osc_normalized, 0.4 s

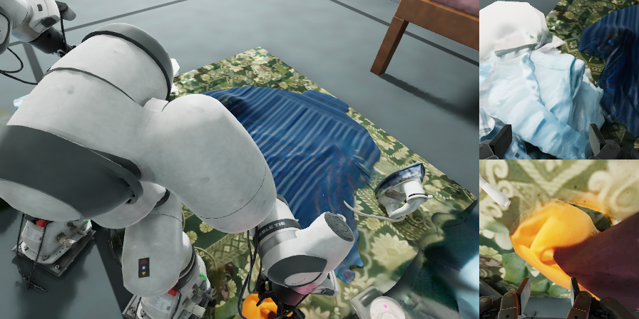R 2 -496 94, -37 19 -91, -46 -89 0, 51. L 355 284 410, 49 1 -87, -1 -100 -2, 89. Camera -140 -482 881, 57 26 -78, 41 -91 0

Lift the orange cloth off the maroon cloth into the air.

[-0.063, 0.021, -0.135, 0.000, 0.000, 0.000, -0.13, 0.000, 0.000, 0.000, 0.000, 0.000, 0.000, -1.00]
